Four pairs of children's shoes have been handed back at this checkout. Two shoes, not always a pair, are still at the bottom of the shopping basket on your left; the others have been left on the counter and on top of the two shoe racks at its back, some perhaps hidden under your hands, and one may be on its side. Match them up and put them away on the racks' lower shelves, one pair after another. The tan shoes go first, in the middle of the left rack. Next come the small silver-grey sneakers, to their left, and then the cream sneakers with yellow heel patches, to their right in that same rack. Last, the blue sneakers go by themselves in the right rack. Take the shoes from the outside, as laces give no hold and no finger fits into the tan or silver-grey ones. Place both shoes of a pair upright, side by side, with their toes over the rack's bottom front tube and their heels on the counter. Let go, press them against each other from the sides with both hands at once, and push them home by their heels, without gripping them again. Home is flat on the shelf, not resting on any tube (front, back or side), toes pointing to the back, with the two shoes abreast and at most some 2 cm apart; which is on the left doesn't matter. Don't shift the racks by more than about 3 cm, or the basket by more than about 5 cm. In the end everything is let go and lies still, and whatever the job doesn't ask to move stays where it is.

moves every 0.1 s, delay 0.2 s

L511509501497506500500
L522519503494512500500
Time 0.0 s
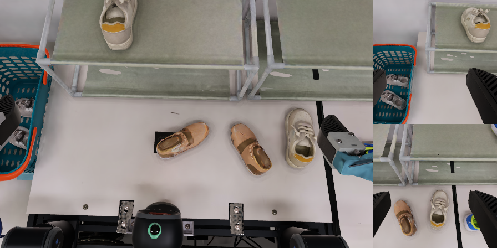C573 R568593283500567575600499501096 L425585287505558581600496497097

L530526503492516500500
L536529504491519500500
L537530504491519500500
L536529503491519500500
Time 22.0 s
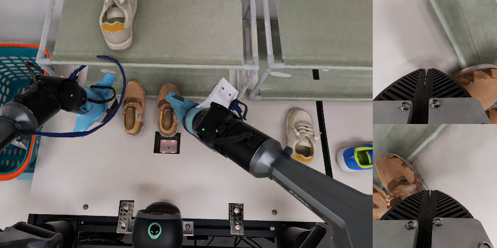C573 R503653303483590540573538444000 L452665313514596524551472581000

R501500497498507506500
R500498498498505505500
R498496498499503503500
R498496498500502503500
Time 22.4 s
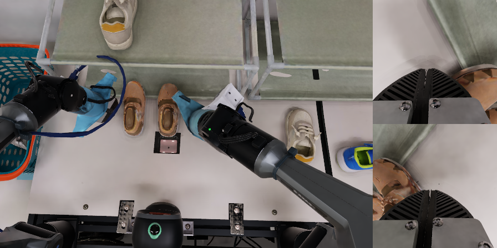C573 R504655302482591538567540437000 L452665313514596524551472581000

R498496498
R498496498
R498497499
R499498499
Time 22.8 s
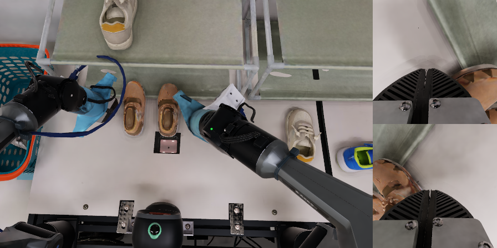C573 R504655302481590538566541436000 L452665313514596524551472581000

hold
hold
hold
hold
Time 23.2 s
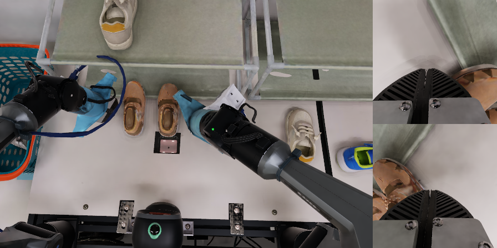C573 R504654302480590539564542436000 L452665313514596524551472581000

R498508507501496501500 L499501500
R496517514502493502500 L499501500501500499500
R495523521503490502500 L499501499
R496528523503489501500 L499501498
R496526522504490501500 L500501496
R495523520504491501500 L501501496
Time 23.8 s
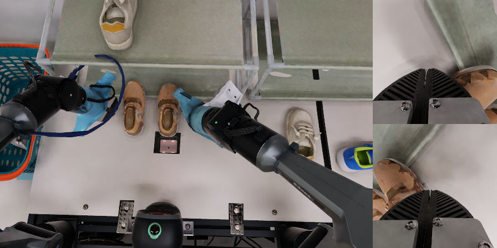C573 R502658306475588539567545441000 L452665314515596525550471582000

R493518516503493500500 L504501496
R491514512502495500500 L507501496
R487508507501497500500 L511501496
R484503506 L515501496
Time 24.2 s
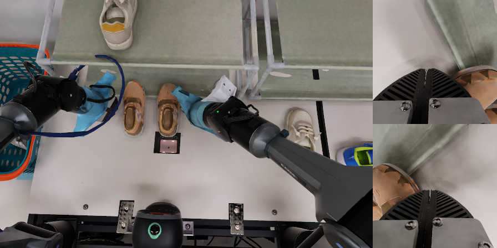C573 R501665311470587540571548449000 L452665314515596525549470582000

R482501504 L516501497
R481501502 L516500499
R481503501 L516500500
R481504499 L519500499
